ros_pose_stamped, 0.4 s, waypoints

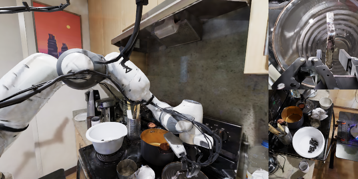R 638 -259 63, 1 3 -100, 54 84 3, 37. Camera 145 -452 518, 64 75 -12, 76 -65 0
pose: {position: {x: 0.6384, y: -0.2593, z: 0.0628}, orientation: {x: 0.280, y: 0.960, z: 0.017, w: 0.003}}
gripper: {position: 0.0368}

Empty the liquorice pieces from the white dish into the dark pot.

pose: {position: {x: 0.6318, y: -0.2594, z: 0.0850}, orientation: {x: 0.280, y: 0.960, z: 0.020, w: -0.002}}
gripper: {position: 0.0362}
